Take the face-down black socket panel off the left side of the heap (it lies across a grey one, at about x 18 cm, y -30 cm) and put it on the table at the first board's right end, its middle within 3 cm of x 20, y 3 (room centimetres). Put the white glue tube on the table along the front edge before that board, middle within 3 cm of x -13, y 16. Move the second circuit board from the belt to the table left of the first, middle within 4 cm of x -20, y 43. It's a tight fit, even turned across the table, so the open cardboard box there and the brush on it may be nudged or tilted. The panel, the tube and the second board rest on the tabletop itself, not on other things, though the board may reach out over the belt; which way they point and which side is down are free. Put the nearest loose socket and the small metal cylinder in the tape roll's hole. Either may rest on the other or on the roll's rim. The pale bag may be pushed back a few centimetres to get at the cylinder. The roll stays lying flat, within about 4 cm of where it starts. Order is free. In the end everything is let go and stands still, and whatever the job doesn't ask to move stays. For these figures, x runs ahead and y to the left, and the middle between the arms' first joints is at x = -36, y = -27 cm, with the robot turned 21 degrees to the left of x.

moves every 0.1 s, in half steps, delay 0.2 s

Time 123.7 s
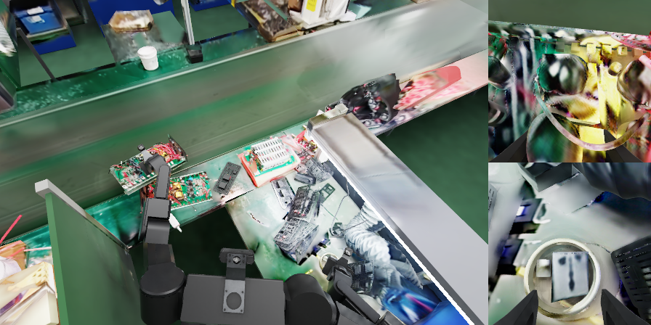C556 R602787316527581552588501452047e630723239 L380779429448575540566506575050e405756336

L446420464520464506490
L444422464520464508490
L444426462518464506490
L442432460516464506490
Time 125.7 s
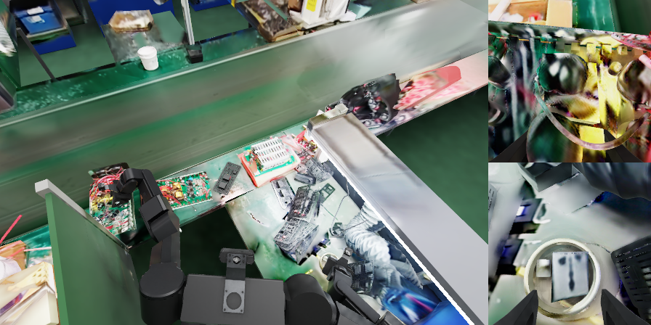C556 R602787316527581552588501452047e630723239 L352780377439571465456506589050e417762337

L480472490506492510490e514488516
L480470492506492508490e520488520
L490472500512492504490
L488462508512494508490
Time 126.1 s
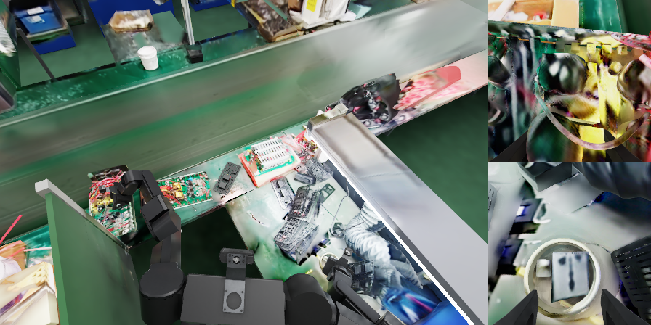C556 R602787316527581552588501452047e630723239 L351783374439570462453506588050e418763338

L482462504510494510490e506484516
L480458502506496512490e508486516
L488460506510496506490
L488454508510496510490
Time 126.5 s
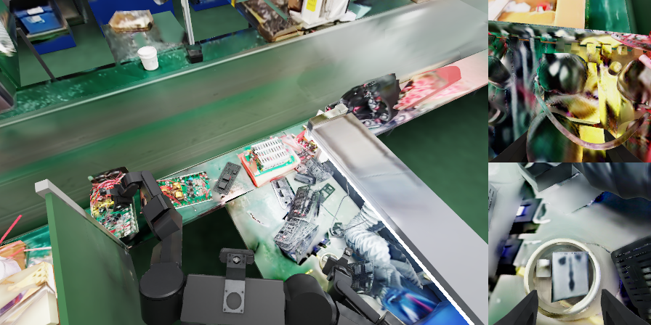C556 R602787316527581552588501452047e630723239 L351785374440570462451506587050e420763339

L482452504510494510490
L480450504508496512490
L478448504508496512490
L480454502508496510490
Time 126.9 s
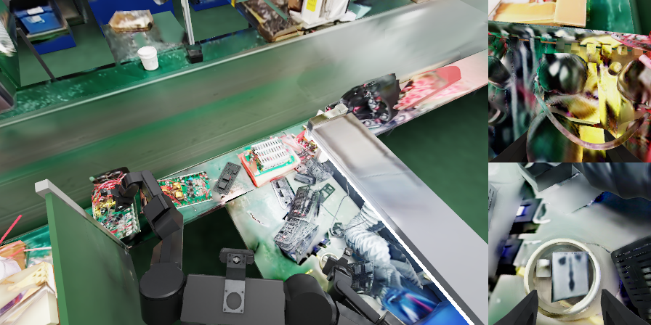C556 R602787316527581552588501452047e630723239 L352786374441572462451506587050e421762339

L484466500506496508490
L488484496
L492496496
L496500498
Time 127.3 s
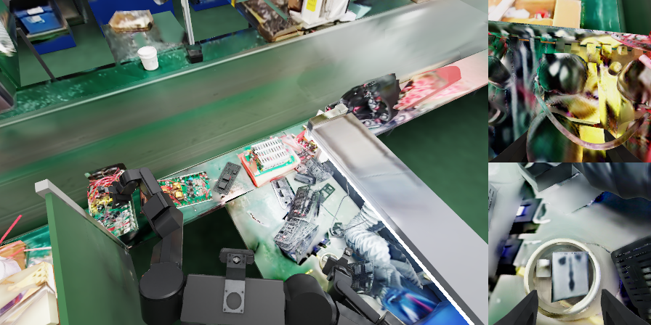C556 R602787316527581552588501452047e630723239 L351780375438570464450501587050e421761340

hold
hold
hold
L500508500
L498516502502502498490
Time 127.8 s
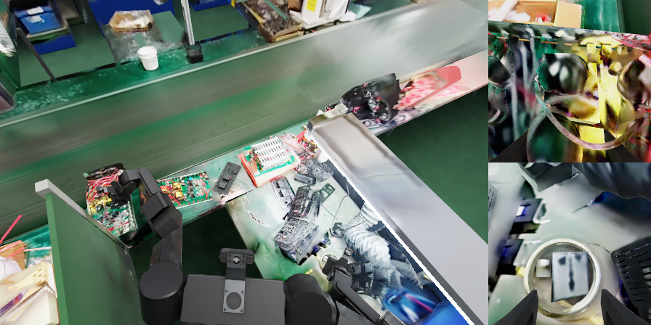C556 R602787316527581552588501452047e630723239 L350779375438570464449500586050e420761340

L496532502502502498490
L498546500502502498490e490504492
L496550498e498504496
L506554502500500494490
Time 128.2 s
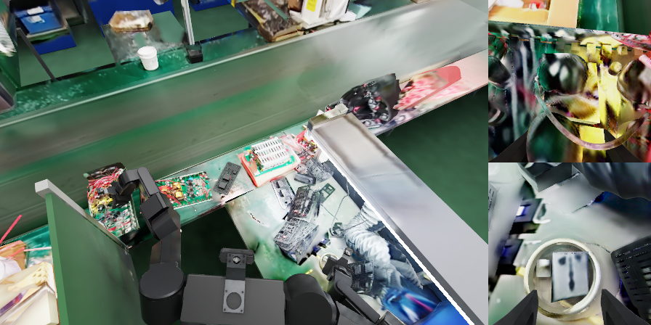C556 R602787316527581552588501452047e630723239 L349783376439572467449496586050e418761339

L510552504
L502542498496500500490
L498524496e526496514
L506526498500496496490e532492520
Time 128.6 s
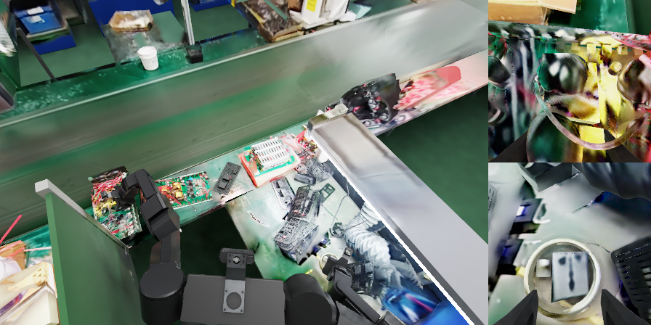C556 R602787316527581552588501452047e630723239 L350792377439573468450496586050e417761339

L524532510502496492490
L532538522504502488490
L526532512498502494490
L522532512500502494490e530494516
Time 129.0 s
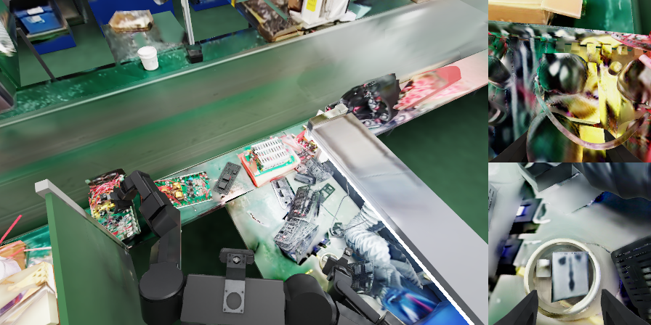C556 R602787316527581552588501452047e630723239 L348795375439571465447496585050e420760341

L524530516502504494490e532492518
L532526518502502490490
L530528518502504492490
L526530516502504494490
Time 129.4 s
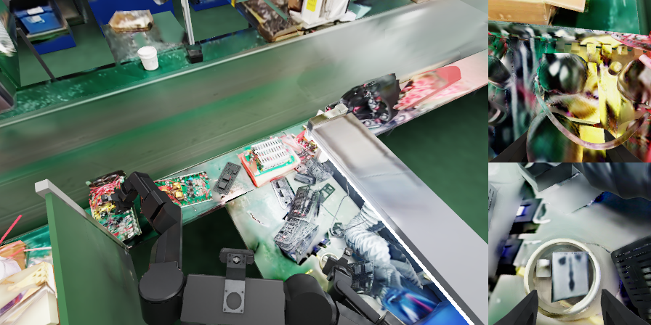C556 R602787316527581552588501452047e630723239 L348797375439571464446496584050e422759343

L524524514500504494490
L524524514500504492490
L524524514500504492490e524492512
L522522514502504492490e524494512
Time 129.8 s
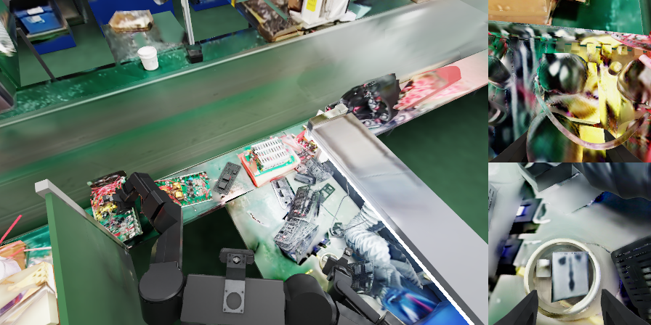C556 R602787316527581552588501452047e630723239 L348799375439571464446496584050e423758343

L526522514502504492490
L526522514502504492490
L526522514502504492490
L526522514502504492490
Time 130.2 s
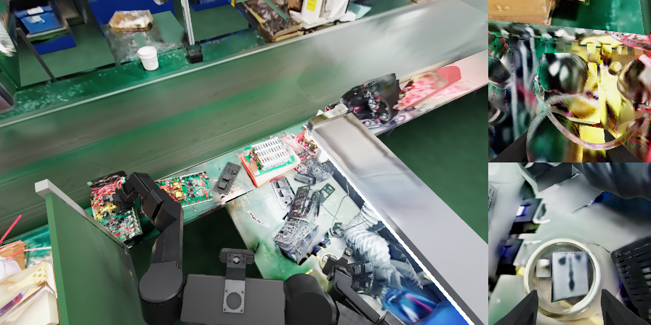C556 R602787316527581552588501452047e630723239 L348799375439571464446496584050e424757344

L526520514502504492490
L518516510500502494490
L514512508
L512512508
L508508502
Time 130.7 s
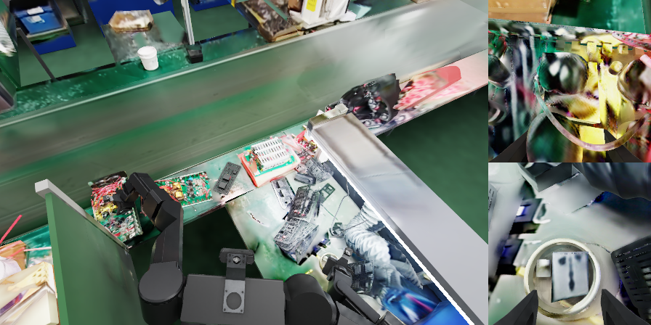C556 R602787316527581552588501452047e630723239 L349800375440571464446497584050e424757345

L504506500
L504506500
L504506500
L504506500
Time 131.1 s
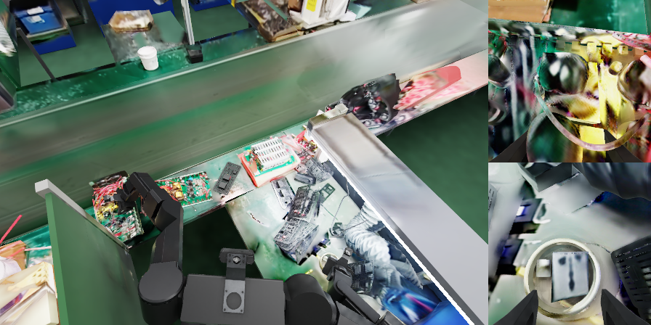C556 R602787316527581552588501452047e630723239 L349800376441572464446497584050e425757345

L504506500
L504506500
L504506500
L504504500
L504504500
L504506500
L504504500500502500514
L504504500500502500509
L504502502500502500507
L496500492
L488496488
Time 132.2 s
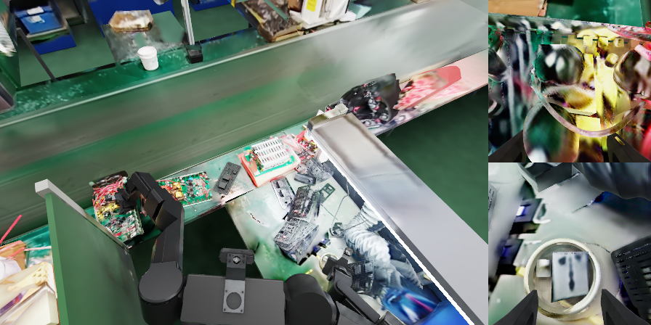C556 R602787316527581552588501452047e630723239 L351801378440573466447497585058e425757345

L486496488
L492492492
L498490498
L506468502
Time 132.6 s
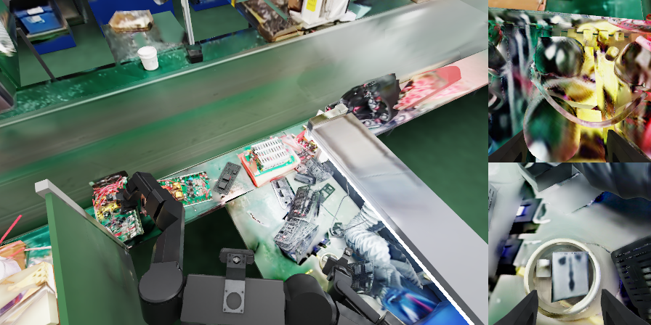C556 R602787316527581552588501452047e630723239 L351801378441573466448497585058e426757345

L510448502
L512428510504498504500e534482520
L520424514e544476526
L528446520510496494500
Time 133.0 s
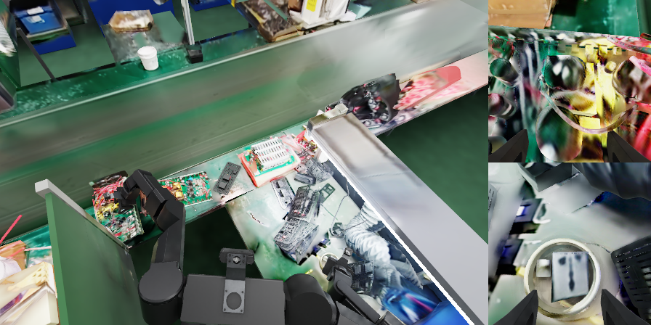C556 R602787316527581552588501452047e630723239 L351794376439571464448499585058e427756346

L516458510506496498500
L506482500
L506498498e514492508
L508502502e514492508
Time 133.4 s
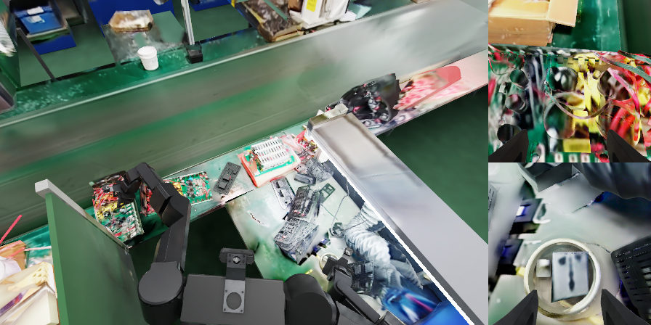C556 R602787316527581552588501452047e630723239 L353783379439571465448498585058e432753349

L510500502
L506496502
L506498500
L504498502
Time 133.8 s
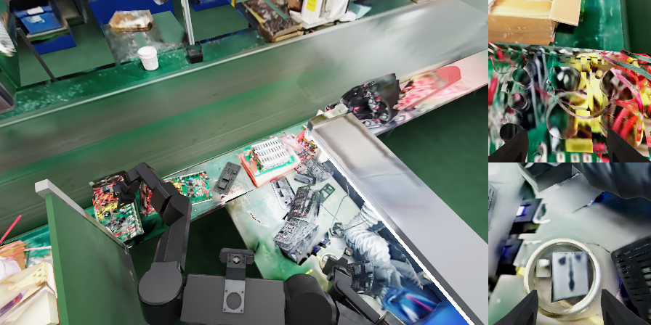C556 R602787316527581552588501452047e630723239 L354784378440571464447498585058e433753350

hold
hold
hold
hold
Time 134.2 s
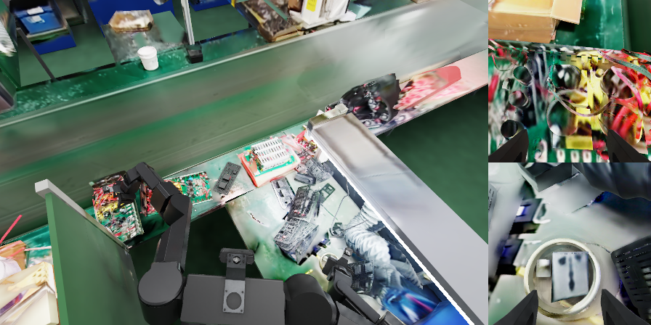C556 R602787316527581552588501452047e630723239 L354783378440572465447497584058e433752350

hold
hold
hold
hold
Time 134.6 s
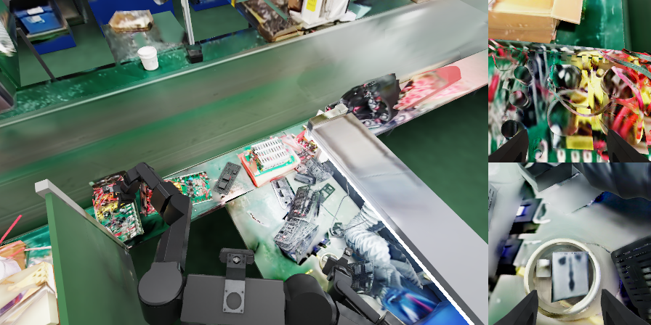C556 R602787316527581552588501452047e630723239 L354783378440572465447497584058e433752350

hold
hold
hold
hold
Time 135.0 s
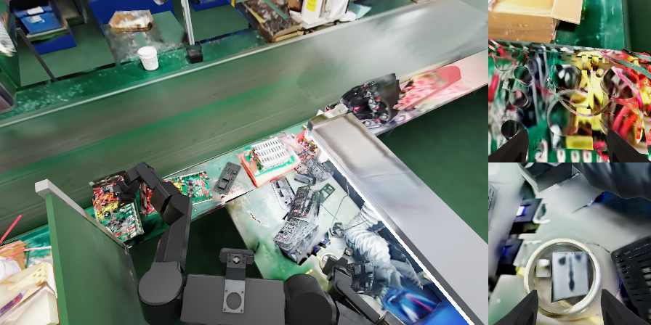C556 R602787316527581552588501452047e630723239 L354783378440572465447497584058e434752350

hold
hold
hold
hold
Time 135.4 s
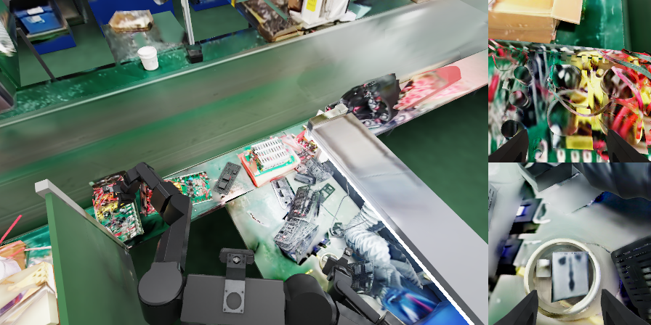C556 R602787316527581552588501452047e630723239 L354783378440572465447497584058e434752350

done
